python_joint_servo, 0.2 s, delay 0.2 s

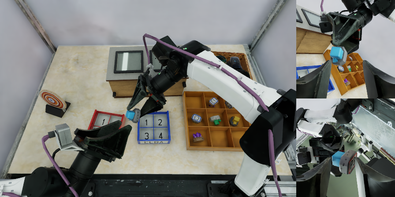R joints 36 110 102 -66 -56 49, 223 45 245, -37 77 -52, -28 -63 -73, 38. L joints -82 37 12 46 -53 -22, 161 82 271, 87 -45 22, -48 -62 63, 53. Camera -5 -5 709, 50 2 -87, 0 -100 -2
right.servo_j([0.632, 1.923, 1.786, -1.159, -0.970, 0.862])
right.gripper.move(0.038)
left.servo_j([-1.427, 0.646, 0.209, 0.811, -0.925, -0.380])
left.gripper.move(0.053)

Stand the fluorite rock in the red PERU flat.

right.servo_j([0.632, 1.873, 1.773, -1.129, -1.013, 0.879])
right.gripper.move(0.032)
left.gripper.move(0.054)
